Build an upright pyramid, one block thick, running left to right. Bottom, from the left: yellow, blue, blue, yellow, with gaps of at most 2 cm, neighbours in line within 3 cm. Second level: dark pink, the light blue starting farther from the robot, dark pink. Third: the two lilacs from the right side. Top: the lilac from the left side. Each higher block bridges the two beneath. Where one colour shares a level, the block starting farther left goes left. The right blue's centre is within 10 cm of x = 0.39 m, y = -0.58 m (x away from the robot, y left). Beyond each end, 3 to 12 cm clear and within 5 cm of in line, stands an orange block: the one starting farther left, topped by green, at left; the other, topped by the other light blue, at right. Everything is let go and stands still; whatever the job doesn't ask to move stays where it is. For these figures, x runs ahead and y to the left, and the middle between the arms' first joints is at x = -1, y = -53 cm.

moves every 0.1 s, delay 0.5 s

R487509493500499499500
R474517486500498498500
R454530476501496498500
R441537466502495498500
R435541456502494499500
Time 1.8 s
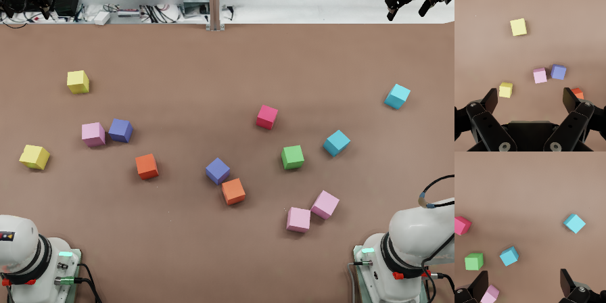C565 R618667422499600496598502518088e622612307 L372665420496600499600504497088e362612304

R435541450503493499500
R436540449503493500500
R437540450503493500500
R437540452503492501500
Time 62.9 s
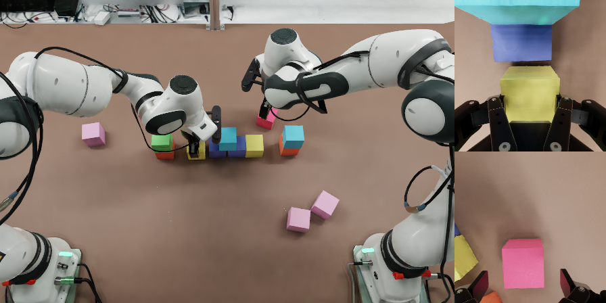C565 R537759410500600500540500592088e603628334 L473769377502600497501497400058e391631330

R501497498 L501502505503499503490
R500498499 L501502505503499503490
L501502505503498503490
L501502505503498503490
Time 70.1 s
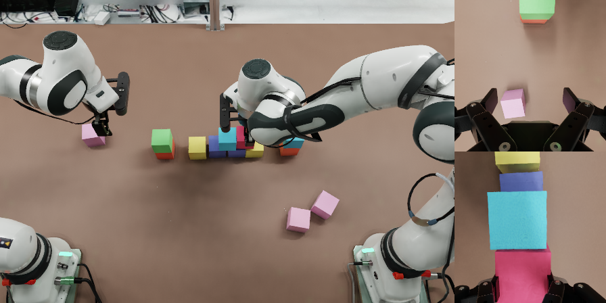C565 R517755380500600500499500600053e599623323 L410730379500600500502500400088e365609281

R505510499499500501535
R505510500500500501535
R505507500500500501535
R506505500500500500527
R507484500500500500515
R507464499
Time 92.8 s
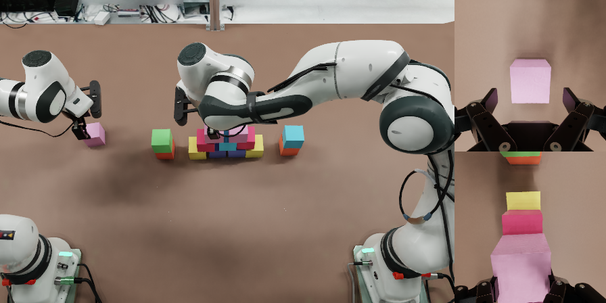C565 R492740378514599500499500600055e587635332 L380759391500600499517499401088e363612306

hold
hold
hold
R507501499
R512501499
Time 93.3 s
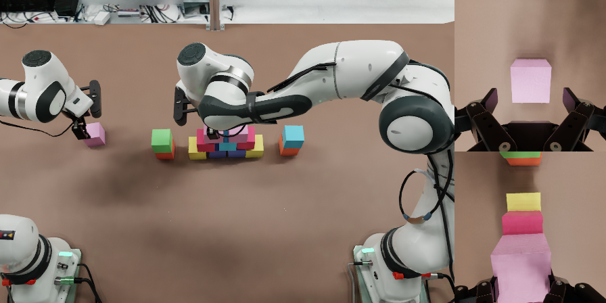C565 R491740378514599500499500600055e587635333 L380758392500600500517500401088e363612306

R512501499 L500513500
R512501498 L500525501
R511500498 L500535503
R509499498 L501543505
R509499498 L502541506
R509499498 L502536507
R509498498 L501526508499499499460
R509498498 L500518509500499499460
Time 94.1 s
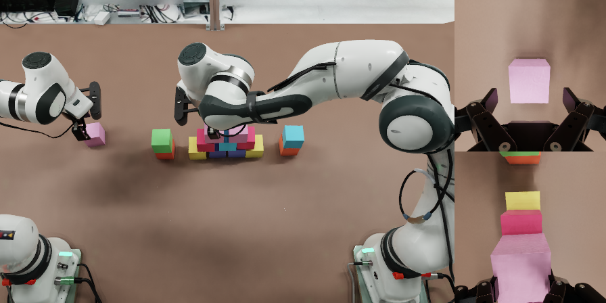C565 R492740379514599500499500600055e587635333 L379761391499600501516501401088e363613308

R508501498 L500513510500499500460
R507504499 L500511510500499500460
R507507499 L507495507499499500460
R507509499 L515479504499499500460
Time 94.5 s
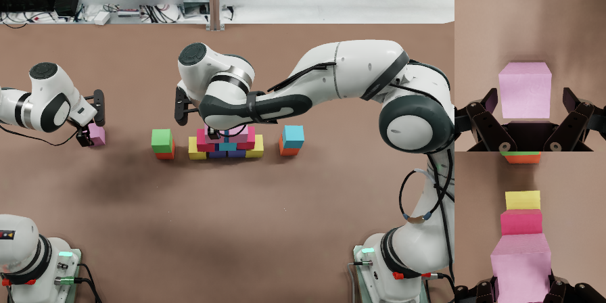C565 R492740379514599500499500600055e587635333 L380769390500600500516500401077e363615314

R506509500500499500533 L529456502499499500460
R507509500500500500533 L541436499499500500490
R507507500500500500533 L556427496
R506504501500500500525 L566427493500500499490
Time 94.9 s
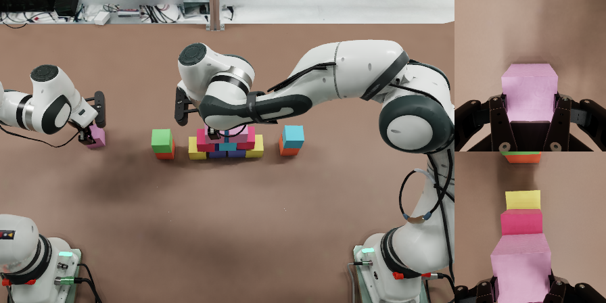C565 R492741378514599500499500600055e587635333 L380770390500600501516501401055e363615314

R506483501501500500513 L577438491500501498490
R507463502 L583449490499501498490
R521443502501500501500 L589462491498502497490
R537427500 L592470492497502497490
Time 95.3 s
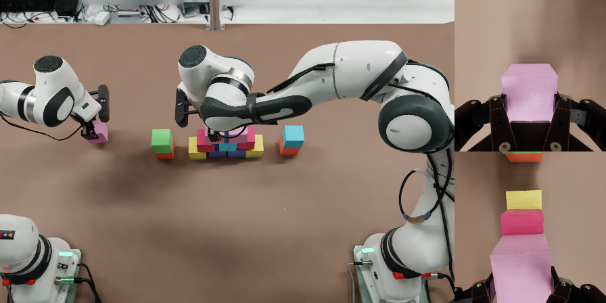C565 R492742378514599499498501600082e587636333 L390754391498600501514501401055e365612304

R563436498499499502500 L595476493496502496490
R584451497499498502500 L597479493495502496490
R602476495500498502500 L599482495495502497490
R609494494501499502500 L600484496494502497490
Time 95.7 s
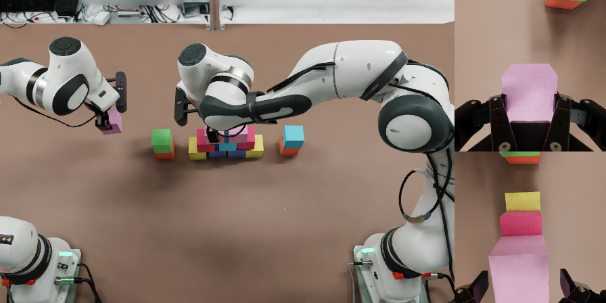C565 R492738380514599501499499600088e589633331 L409738388497600503511504401055e368610294

R611504493501499503500 L599485498495502498490
R610506493502499503500 L598485500495502499490
R608504494503500503500 L599486501495502499490
R607501496504501504500 L600487501495502499490
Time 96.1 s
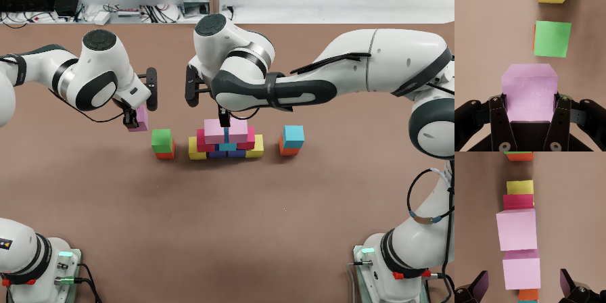C565 R509720382509600498499502600088e600622320 L438727383499600504507504400055e371611295

R604500496504501504500 L598493501495502499490
R602499496504500505500 L596499501495501500490
R597499496504500505500 L584513501495500500490
R591499495503500505500 L574525502495499500490
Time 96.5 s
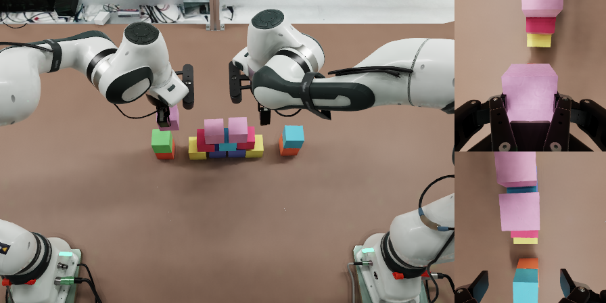C565 R534722382507600497498504600088e608613304 L461721380499600504504504400055e376613302

R579498494503501505500 L554534504495499500490
R567498494503501505500 L538538505496499501490
R551497494503500504500 L523530506497498501490
R539497493503500504500 L516521506498498501490
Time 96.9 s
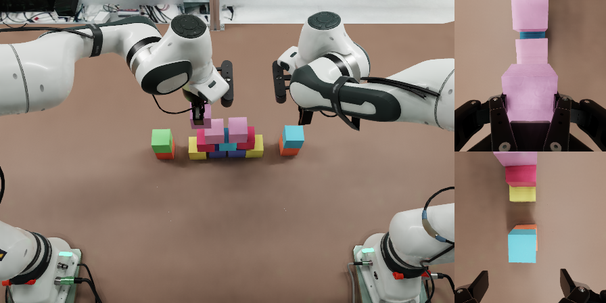C565 R566724384504600497498503600088e612610288 L488716378500600504501504400055e386620315

R524496493503500504500 L513513505
R515496493503500504500 L511509505
R509495493503500504500 L511509504
R507495493503500504500 L510510503
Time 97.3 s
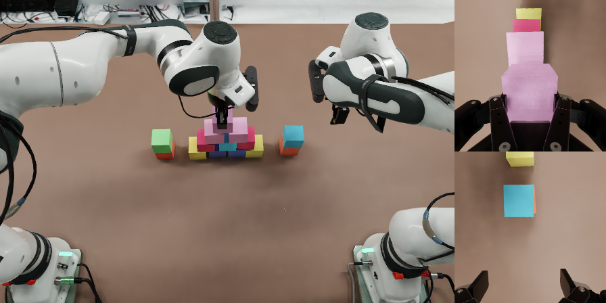C565 R585725385503600497498503600088e614610281 L497723378500600501501501400055e392626321

R507495493503500504500 L510511503
R507495493503500503500 L510511503
R507495493503500503500 L510511503
R507495493503500503500 L510511503
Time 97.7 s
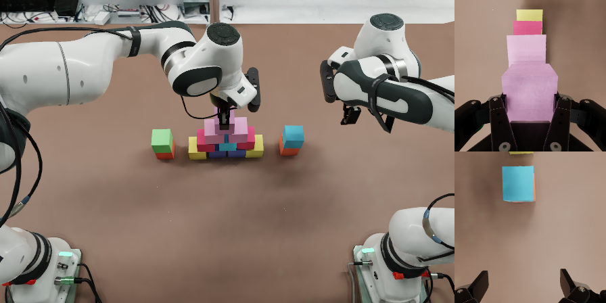C565 R588725385503600497499503600088e615610280 L497723378501600501501501400055e394627322

R507495493503500503500 L510511503
R507495493503500503500 L509511503
R507494493503500503500 L509511502
R506494496503500502500 L507508501
R504494498 L505505502
R501496500 L503503502
R500497501 L503502502
R499498502 L502503501
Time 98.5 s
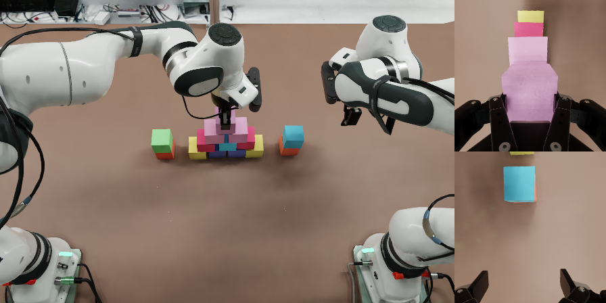C565 R589725383501600498499502600088e615610278 L499724378500600501502501400055e394628323

R499498502 L502503501
R499498502 L502503501
R499498502 L502503501
R499498502 L502503501
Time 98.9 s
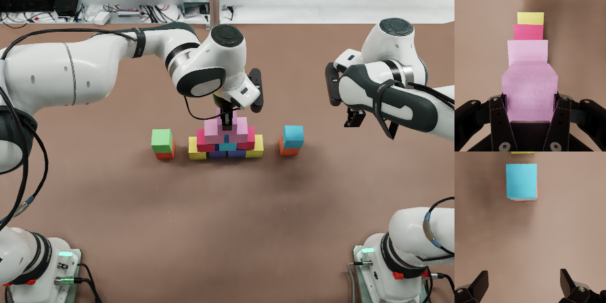C565 R590724382501600500499500600088e614610275 L499725379500600501502501400055e395629324

R499498501 L502503501
R500498501 L503503501
L503503500
L502502500
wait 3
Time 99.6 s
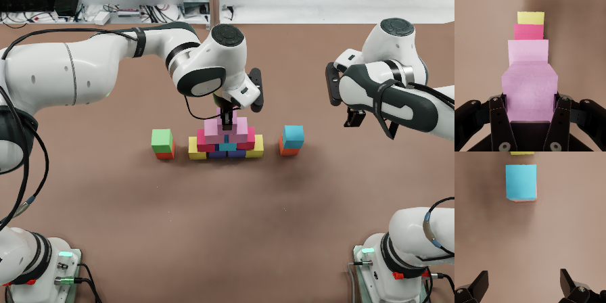C565 R590724383500600500499500600088e615610275 L499725379500600501502501400055e395629324

hold
hold
hold
hold
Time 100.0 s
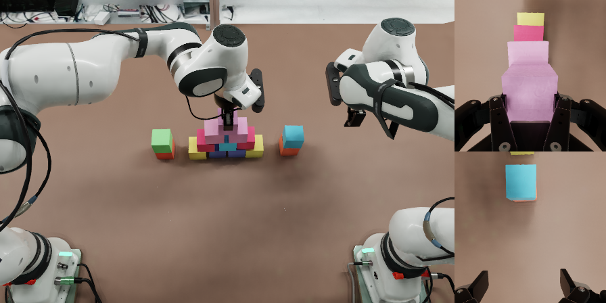C565 R590724383500600501499499600088e615610275 L500726379500600500502500400055e396630324

L500505501
L499510503
L500512502
L500513502
L501511501500500499533
L502510501500500499533
L501508501500500499533
L502507501500500499525
L495486501500500499512
L487466501
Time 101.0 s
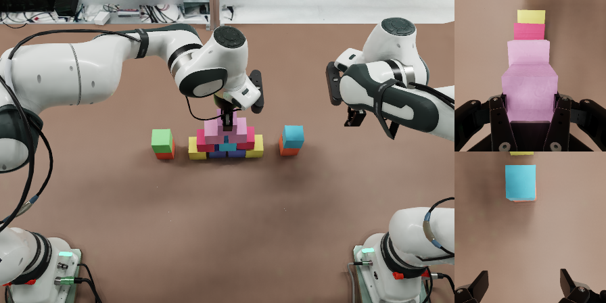C565 R590724383500600501499499600088e615610274 L499728379499600500502500400059e397630325

L466452501
L445443498
L424450494
L409463490
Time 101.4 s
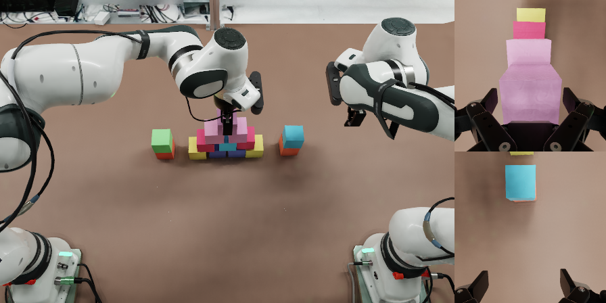C565 R590724383500600501499499600088e615610274 L499729379499600499502499400088e396630325

L399481487
L397494484
L398501485
L400504486
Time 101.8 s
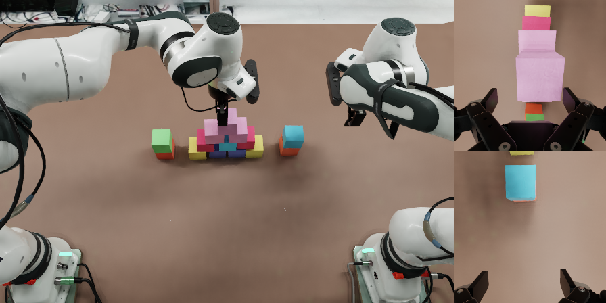C565 R590724383500600501499499600088e615610274 L491715383499600501503501400088e390625320

L401504487501500497500
L402503488502500496500
L407503488502500496500
L411503488502500496500
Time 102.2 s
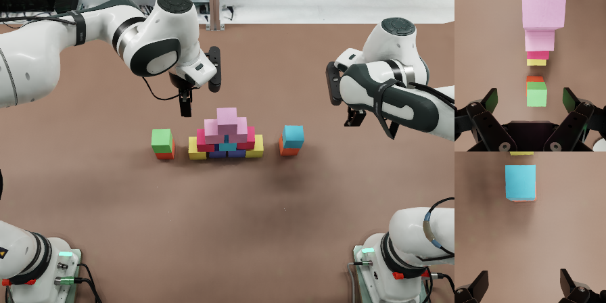C565 R590724383500600501499499600088e615610274 L461710383497600499502499400088e377614304

L424503488502500496500
L435503488502500496500
L451503488502500496500
L463504489502500496500
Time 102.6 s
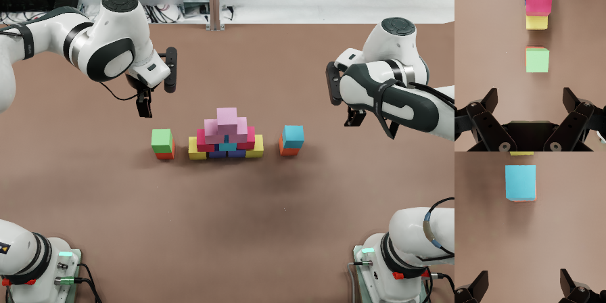C565 R590724383500600501498499600088e615610274 L436710383497600498502498400088e370610291

L478504490501500496500
L488504491501501495500
L494504492501501495500
L495504493501501495500
